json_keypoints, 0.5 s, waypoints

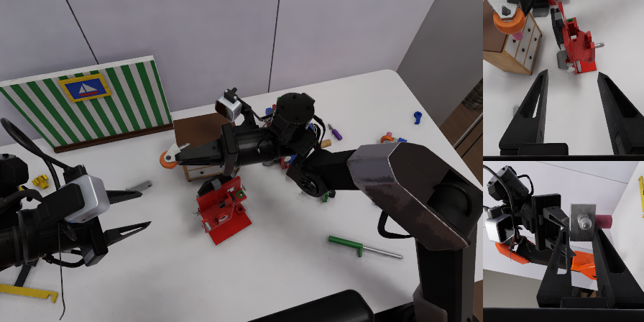R 342 48 233, 1 100 7, 21 7 -98, 18. L 272 126 229, 26 -79 -55, -96 -18 -20, 42. Camera 58 25 663, 51 -13 -85, -26 -97 0
{"right": {"points": [341.1, -71.2, 224.4, 338.3, 47.2, 251.3, 346.4, 49.7, 213.9]}, "left": {"points": [241.3, 221.5, 295.0, 242.5, 120.7, 223.0, 302.1, 131.7, 235.1]}}

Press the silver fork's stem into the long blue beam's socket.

{"right": {"points": [287.4, -114.2, 225.6, 291.8, 6.2, 226.2, 302.1, 4.2, 209.2]}, "left": {"points": [240.1, 163.6, 318.1, 225.4, 92.1, 217.9, 286.4, 88.9, 230.7]}}
